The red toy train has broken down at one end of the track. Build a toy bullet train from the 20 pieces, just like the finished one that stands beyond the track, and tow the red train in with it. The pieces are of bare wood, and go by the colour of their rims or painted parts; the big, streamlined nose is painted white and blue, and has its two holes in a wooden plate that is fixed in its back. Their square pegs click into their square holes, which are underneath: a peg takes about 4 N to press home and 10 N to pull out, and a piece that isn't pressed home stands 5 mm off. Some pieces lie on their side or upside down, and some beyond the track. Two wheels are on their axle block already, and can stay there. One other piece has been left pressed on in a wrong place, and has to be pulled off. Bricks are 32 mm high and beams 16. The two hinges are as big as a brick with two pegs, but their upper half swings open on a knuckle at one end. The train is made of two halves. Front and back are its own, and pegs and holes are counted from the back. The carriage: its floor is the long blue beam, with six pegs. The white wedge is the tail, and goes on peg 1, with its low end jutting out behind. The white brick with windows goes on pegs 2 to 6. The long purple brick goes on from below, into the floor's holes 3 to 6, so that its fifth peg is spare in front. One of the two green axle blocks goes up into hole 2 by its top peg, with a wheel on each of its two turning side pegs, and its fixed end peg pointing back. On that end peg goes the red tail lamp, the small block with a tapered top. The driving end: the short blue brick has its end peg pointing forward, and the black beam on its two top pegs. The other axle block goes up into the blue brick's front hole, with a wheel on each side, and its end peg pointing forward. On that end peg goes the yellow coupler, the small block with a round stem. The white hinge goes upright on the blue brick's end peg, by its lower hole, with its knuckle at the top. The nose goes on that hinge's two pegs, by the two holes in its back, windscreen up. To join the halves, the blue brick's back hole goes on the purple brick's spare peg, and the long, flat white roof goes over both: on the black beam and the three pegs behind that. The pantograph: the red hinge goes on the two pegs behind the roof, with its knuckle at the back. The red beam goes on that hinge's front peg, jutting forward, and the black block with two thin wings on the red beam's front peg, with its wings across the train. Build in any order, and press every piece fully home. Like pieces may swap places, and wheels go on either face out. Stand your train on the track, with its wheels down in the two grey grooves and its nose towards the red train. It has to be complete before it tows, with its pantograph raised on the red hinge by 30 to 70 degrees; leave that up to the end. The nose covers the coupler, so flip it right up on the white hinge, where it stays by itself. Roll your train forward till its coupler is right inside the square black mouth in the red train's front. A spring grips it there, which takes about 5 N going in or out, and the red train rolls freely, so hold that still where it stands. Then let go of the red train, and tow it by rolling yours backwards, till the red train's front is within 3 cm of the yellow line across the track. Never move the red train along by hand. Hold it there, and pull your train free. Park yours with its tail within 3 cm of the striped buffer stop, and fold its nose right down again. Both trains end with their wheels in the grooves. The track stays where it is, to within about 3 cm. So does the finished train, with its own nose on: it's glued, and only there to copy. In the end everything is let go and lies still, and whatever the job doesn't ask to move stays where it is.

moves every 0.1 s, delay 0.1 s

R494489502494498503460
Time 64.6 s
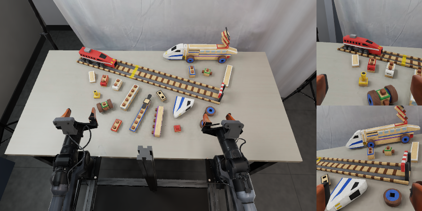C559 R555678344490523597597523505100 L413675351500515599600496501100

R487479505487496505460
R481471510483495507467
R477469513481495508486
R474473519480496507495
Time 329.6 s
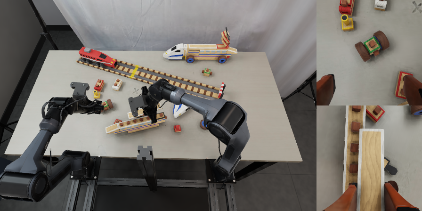C559 R477691356469594513472478593031 L420683361506587549599501486082

hold
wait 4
R502500494501500501490
R503501490
R503499488
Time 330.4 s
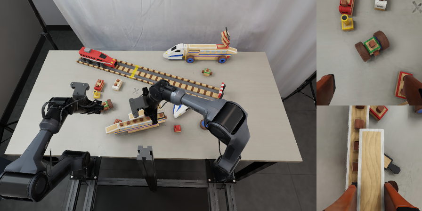C559 R478692355470595512472479594031 L420683361506587549599501486082

R500496491503501503490
R498495495503501503490
R498497497503501503490
R499499498502501502490
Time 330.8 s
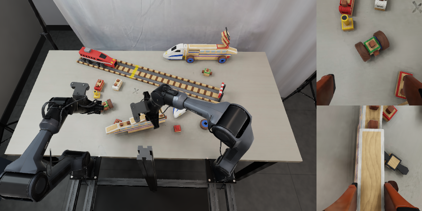C559 R479693351469594512471479593031 L420683361506587549599501486082

R499501498502501502490
R499501499502501502490
R498500500502501502490
R497498502503501502490
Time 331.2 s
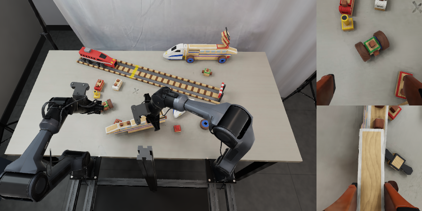C559 R480694349470595512471479593031 L420683361506587549599501486082

R497496503503501502490
R497496503502501502490
R497496503
R497496503502500502490
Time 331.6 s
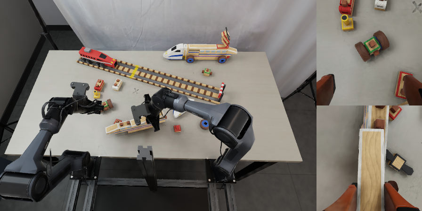C559 R480695349469594512472479594031 L420683361506587549599501486082

R498496503
R499497502
hold
hold
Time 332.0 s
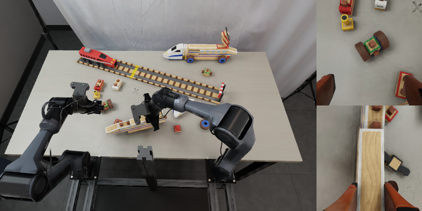C559 R479694350468594514473477593031 L420683361506587549599501486082

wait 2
R500501501
R499503502501501500490
R500503502
R500502501
R500502500
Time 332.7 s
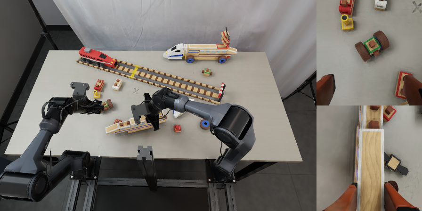C559 R479694350468593515473476593031 L420683361506587549599501486082

R501502501
R501502502
R502502504
R503502506
R504502508
R503502506
R502503504
